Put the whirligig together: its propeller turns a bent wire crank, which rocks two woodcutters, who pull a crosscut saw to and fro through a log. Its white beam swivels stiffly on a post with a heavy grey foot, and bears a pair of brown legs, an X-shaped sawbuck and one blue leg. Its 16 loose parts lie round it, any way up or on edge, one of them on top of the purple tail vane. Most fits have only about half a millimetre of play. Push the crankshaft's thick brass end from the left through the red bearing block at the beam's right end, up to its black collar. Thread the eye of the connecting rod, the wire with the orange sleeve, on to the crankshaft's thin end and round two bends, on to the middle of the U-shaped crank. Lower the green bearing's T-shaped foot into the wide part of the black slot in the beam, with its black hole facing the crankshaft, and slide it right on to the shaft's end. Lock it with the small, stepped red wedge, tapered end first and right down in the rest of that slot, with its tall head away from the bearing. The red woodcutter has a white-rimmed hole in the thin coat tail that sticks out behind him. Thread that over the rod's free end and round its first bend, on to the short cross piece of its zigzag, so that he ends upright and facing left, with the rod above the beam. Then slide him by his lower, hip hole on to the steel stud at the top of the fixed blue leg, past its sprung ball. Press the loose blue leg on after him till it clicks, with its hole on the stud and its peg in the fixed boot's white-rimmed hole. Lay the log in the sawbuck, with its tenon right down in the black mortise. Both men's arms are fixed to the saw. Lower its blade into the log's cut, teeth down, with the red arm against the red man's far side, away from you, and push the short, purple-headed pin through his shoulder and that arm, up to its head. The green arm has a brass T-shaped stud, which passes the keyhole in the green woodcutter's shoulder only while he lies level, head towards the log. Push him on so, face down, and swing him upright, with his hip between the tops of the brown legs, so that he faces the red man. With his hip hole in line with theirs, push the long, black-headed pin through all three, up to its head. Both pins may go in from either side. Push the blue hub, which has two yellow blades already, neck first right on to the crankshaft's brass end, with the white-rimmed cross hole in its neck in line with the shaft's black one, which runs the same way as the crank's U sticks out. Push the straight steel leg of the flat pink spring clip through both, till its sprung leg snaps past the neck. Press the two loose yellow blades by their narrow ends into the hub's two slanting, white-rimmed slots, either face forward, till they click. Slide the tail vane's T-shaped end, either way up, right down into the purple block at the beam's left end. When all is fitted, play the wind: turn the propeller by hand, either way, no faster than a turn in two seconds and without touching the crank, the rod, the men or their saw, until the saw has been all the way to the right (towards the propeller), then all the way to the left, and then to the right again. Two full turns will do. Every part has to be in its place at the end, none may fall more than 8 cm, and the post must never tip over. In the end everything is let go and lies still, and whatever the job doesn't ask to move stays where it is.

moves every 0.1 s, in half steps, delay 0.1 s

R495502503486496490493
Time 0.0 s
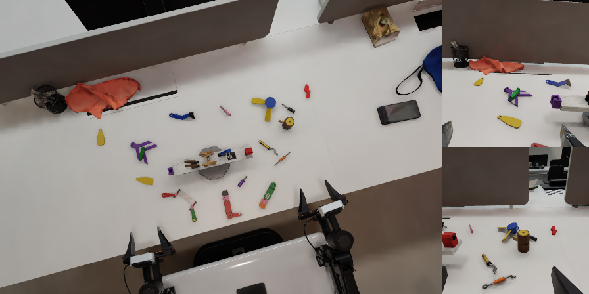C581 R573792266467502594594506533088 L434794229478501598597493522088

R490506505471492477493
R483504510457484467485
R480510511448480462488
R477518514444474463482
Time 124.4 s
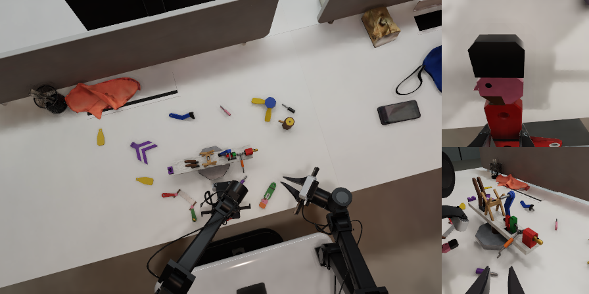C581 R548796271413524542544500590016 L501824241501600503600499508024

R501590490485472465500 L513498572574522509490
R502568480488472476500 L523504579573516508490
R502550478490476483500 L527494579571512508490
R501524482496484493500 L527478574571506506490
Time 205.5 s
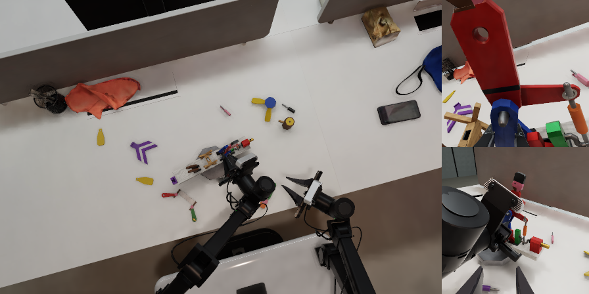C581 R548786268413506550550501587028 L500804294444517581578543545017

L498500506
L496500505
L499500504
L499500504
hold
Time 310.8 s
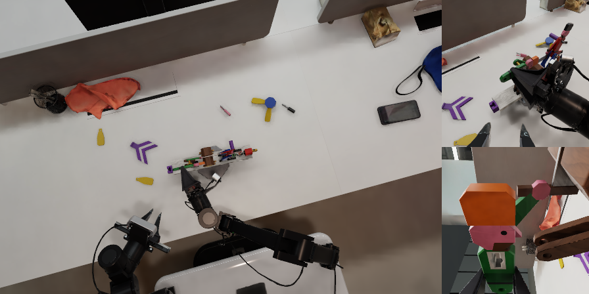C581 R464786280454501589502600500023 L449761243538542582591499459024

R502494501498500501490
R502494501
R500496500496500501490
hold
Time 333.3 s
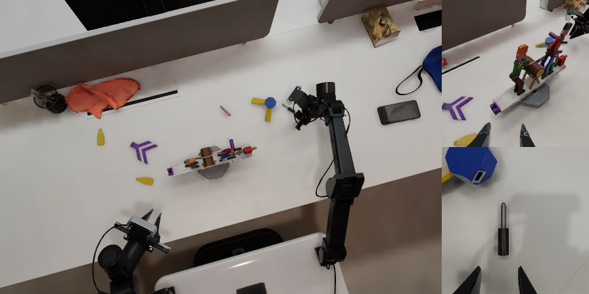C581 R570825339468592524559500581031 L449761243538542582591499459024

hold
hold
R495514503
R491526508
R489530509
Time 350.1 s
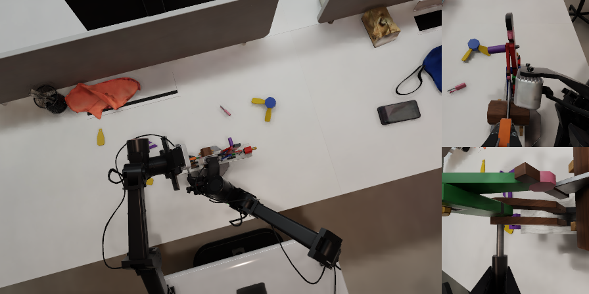C581 R469796271426560532566573516011 L474777285582553524527501404008

R499502504
R499500504
R498500506
R498502506
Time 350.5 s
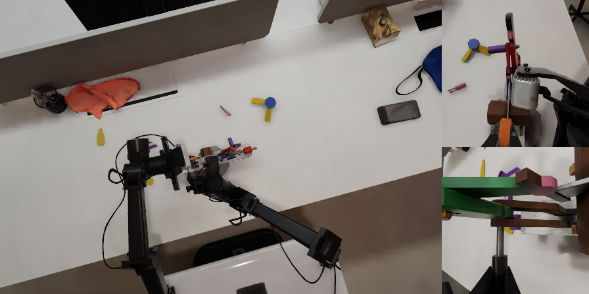C581 R468796272426560532566573516011 L474777285582553524527501404008

R498502506
R501500504
R501500504
hold
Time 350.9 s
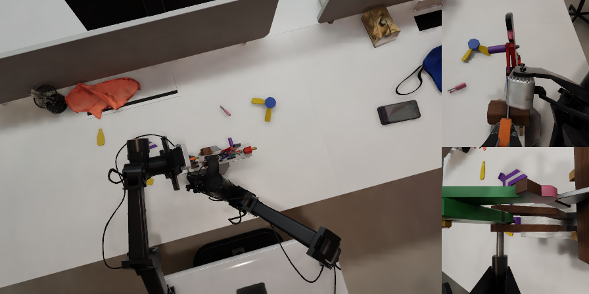C581 R468796273426560532566573516011 L474777285582553524527501404008

hold
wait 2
R499500502 L500498500500500500514
R499500504 L500500500500500500512
R499502504 L493494496500502500510
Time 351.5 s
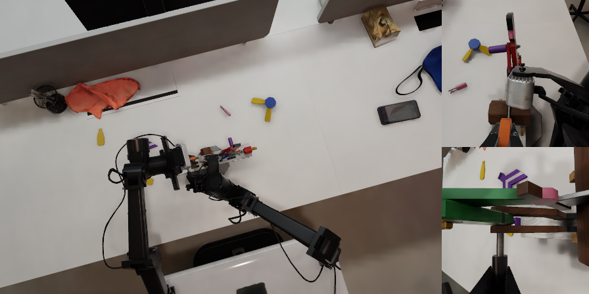C581 R468796273426560532566573516011 L474777285581553525527503404018

R499500504 L488492490
R499500504 L483490487
R499500504 L483490487495500496500
R499500504 L485490485495500496500
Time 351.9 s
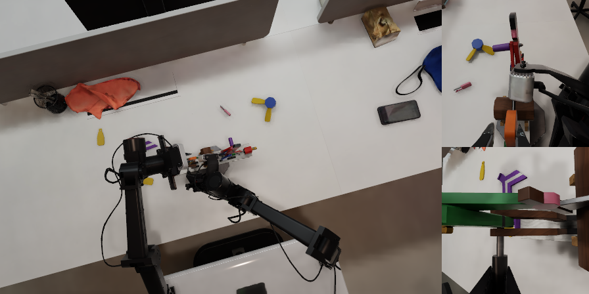C581 R468796274426560532566573516011 L471775285581553525527505404019

L491490487495500496500
R499500504 L493490488495500496500
L493490488493500494500
L491490487493500494500
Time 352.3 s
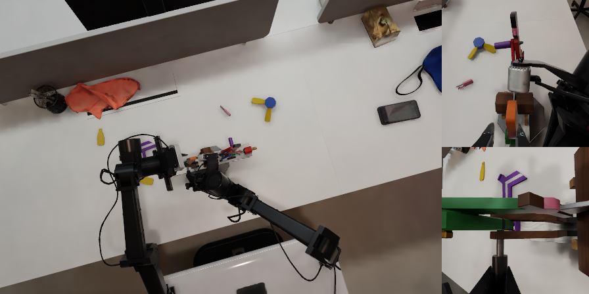C581 R468796274426560532566573516011 L469773284580554526527505404019

R499500502 L493490488495502495500
L499492489495502495500
L503496490493502494500
L505498491493500494500
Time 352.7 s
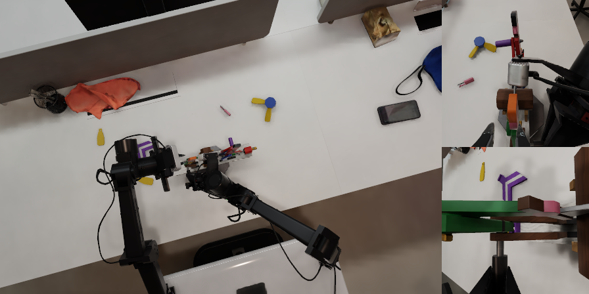C581 R468796274426560532566573516011 L467773284580554525527505404019

L505498491495500495500
L504492493
L504486493
L504490493
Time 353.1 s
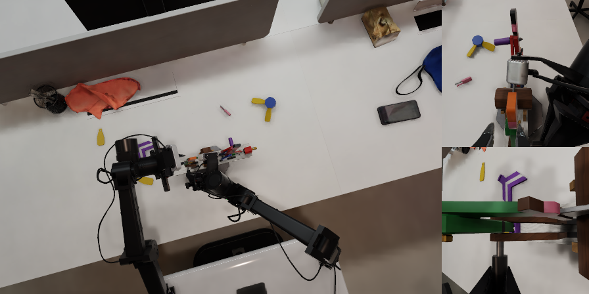C581 R468796274426560532566573516011 L468773284581553524527504404019

L502496494
L501500496
hold
hold
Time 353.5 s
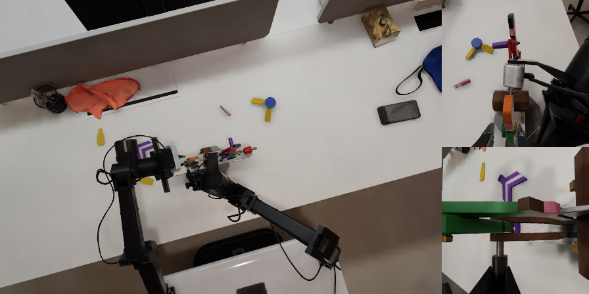C581 R468796274426560532566573516011 L468773283582553524527502404019

hold
hold
R499500504
R498500506
R498500506
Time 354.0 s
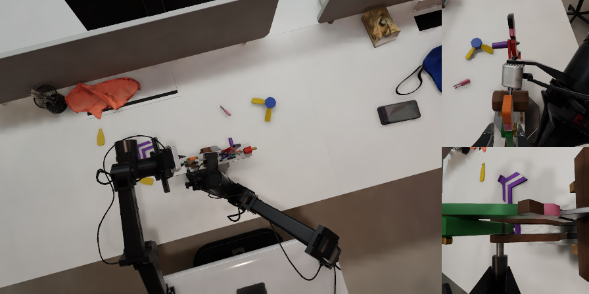C581 R468796275426560532566573516011 L468772283582553524527502404019

R501500504
R498500506
R499500504
R499500504
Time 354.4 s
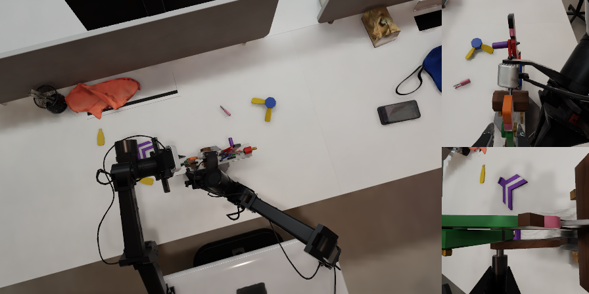C581 R467796276426560532566573516011 L468773283582553524527502404019

R499500504
R499500504
R501500504
hold
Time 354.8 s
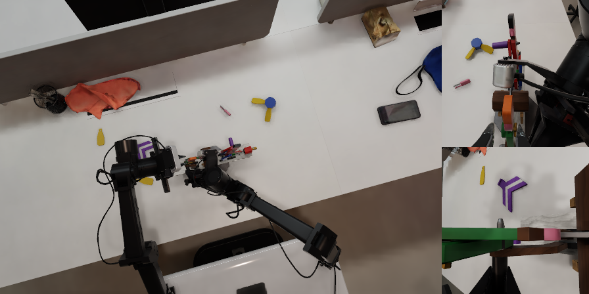C581 R467796277426560532566573516011 L468773283582553524527502404019

hold
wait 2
R500500500499500498514
R500500500501500498512
R500500500500500500510
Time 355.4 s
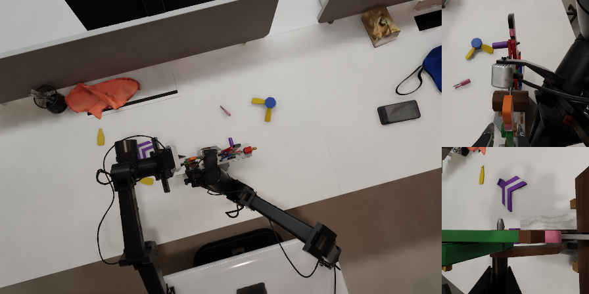C581 R467796278427560532567573516021 L468772283582553524527502404019

hold
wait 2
R509492492
R518484488
R529470485
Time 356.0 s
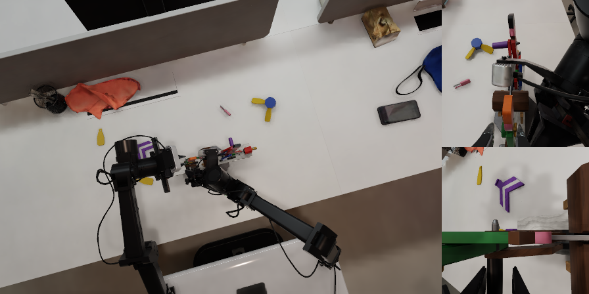C581 R469796277427561532567572516022 L468772283582553524527502404019

R534464485
R524478490
R512492495
R504500495
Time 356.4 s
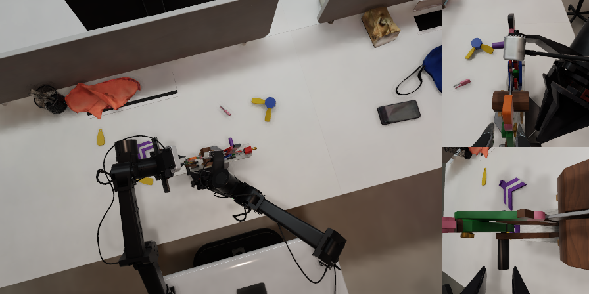C581 R473792276427560533567573516022 L468772283582553524527502404019

R503498497
R503496497
R503496497
R501496498
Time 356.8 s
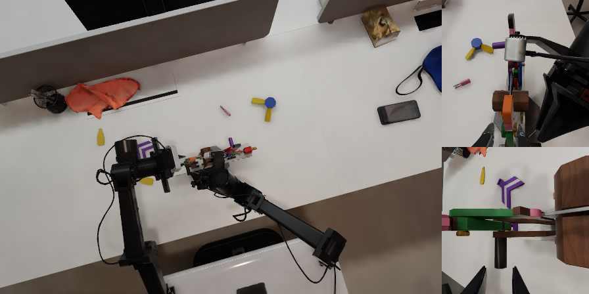C581 R473792275427560532567573516022 L468772283582553524527502404019

hold
hold
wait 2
R512494479 L486488492501492498500
R525490455 L471478484503484497500
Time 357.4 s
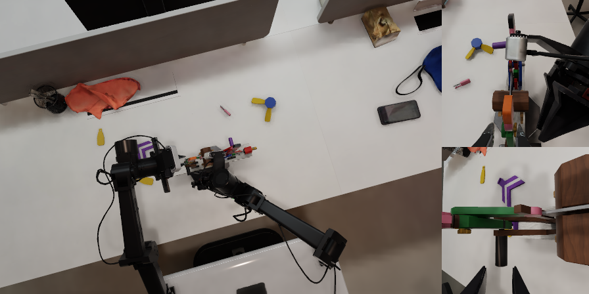C581 R474792274427561532567572516022 L468773282582553524528501404019

R549488423500500500506 L460472472509476496500
R565490404500502500506 L460478466510474495500
R582500401500504500508 L463492462512472495500
R590510403499506502506 L465502463510472495500
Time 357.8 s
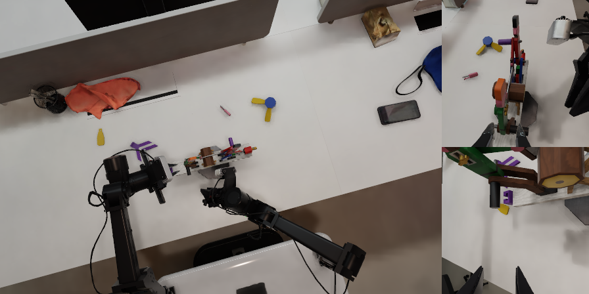C581 R486790256427561531567572517029 L461769274578549539543503410019

R584526470484528504507 L469512470512470493500
R571534535471548506500 L473516480513468491500
R562540590462566508505 L475518487513468489500
R558540608458574509500 L476516489514470487500
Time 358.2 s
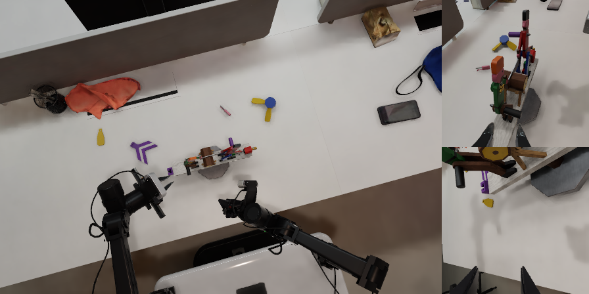C581 R501795258433564539566575490037 L457772267572542556559506420019

R560540611457576513505 L477518485514470487500
R565540608459576513500 L481516480516470486500
R565536593465570515500 L482516474517472484500
R564534583469564514500 L481516472517472484500
